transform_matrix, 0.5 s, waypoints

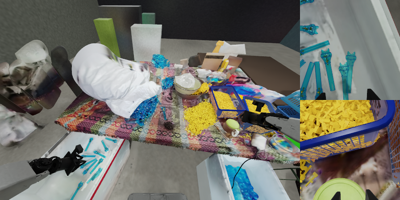R 540 -551 159, 63 -22 -74, -37 -93 -4, 21. L 326 481 1, 35 -31 -88, -66 -75 0, 35. Base. Camera 161 59 715, 69 0 -72, 0 -100 0
right matrix: 0.682 -0.367 0.633 0.540 -0.296 -0.929 -0.220 -0.551 0.669 -0.037 -0.743 0.159; gripper: 0.021
left matrix: 0.661 -0.662 0.353 0.326 -0.584 -0.749 -0.312 0.481 0.471 0.000 -0.882 0.001; gripper: 0.035
base: 0.000 0.000 0.000

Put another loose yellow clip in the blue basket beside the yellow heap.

right matrix: 0.387 -0.704 0.595 0.460 -0.545 -0.695 -0.469 -0.615 0.744 -0.143 -0.653 0.083
